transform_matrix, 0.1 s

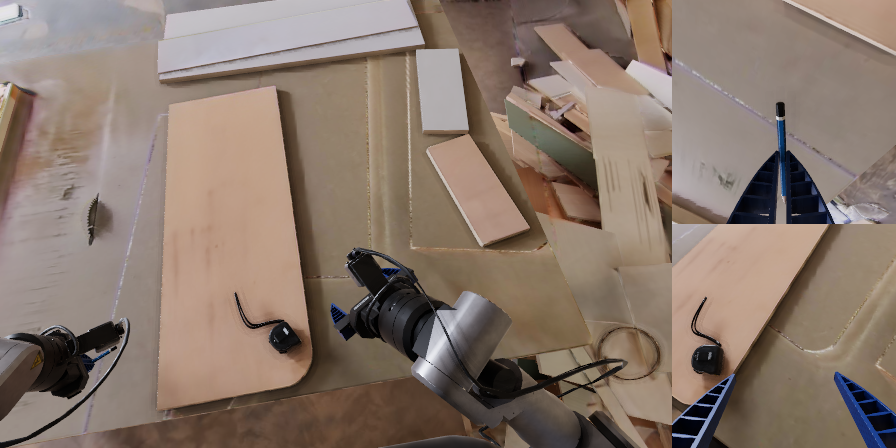R 371 -58 175, 57 34 -74, 50 -86 -1, 98. L 349 509 72, 15 13 -98, -88 -43 -19, 7. Camera 150 -27 882, 46 -2 -89, -15 -99 -6
right matrix: 0.647 0.502 0.574 0.371 0.365 -0.865 0.345 -0.058 0.669 -0.014 -0.743 0.175; gripper: 0.098
left matrix: 0.450 -0.881 0.147 0.349 -0.892 -0.433 0.131 0.509 -0.052 -0.190 -0.980 0.072; gripper: 0.007

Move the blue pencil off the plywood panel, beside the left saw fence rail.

right matrix: 0.664 0.568 0.486 0.360 0.472 -0.823 0.317 -0.009 0.580 0.019 -0.814 0.166; gripper: 0.093
left matrix: 0.615 -0.774 0.153 0.346 -0.788 -0.594 0.161 0.560 -0.034 -0.219 -0.975 0.069; gripper: 0.000
